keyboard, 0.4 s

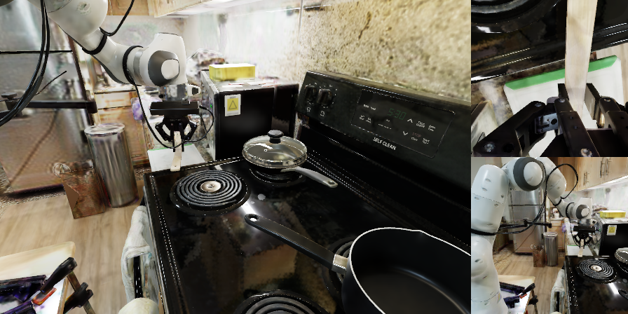R -191 358 800, -2 100 2, -99 -1 -13, 24. Camera 477, 0 44 90, 100 0 0

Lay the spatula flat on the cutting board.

> a17 f3 w45 x24
